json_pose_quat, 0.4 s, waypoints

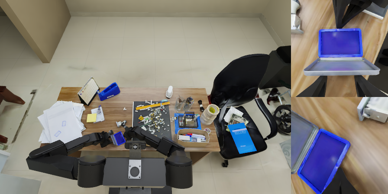R 328 127 8, 7 61 -79, 79 -51 -33, 0. L 280 225 54, 24 -48 -85, -89 -45 0, 43. Camera -108 -45 1263, 54 0 -84, 1 -100 0
{"right": {"position": [0.328, 0.127, 0.008], "rotation": [0.276, -0.852, -0.408, -0.175], "gripper": 0.000}, "left": {"position": [0.280, 0.225, 0.054], "rotation": [0.147, 0.818, -0.503, 0.236], "gripper": 0.043}}

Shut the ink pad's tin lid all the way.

{"right": {"position": [0.326, 0.128, 0.007], "rotation": [0.276, -0.853, -0.410, -0.169]}, "left": {"position": [0.299, 0.181, 0.045], "rotation": [0.151, 0.815, -0.505, 0.240]}}
